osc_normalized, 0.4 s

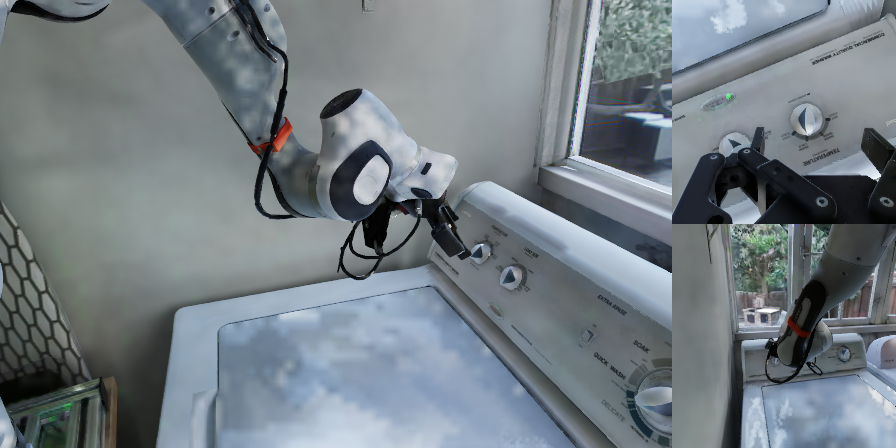R 695 185 138, 64 1 -76, 36 87 32, 88. Camera 220 -395 492, 35 85 -40, 91 -40 -6

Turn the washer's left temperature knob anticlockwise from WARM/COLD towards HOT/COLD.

[0.124, 0.001, -0.108, 0.000, 0.000, 0.000, 0.19]
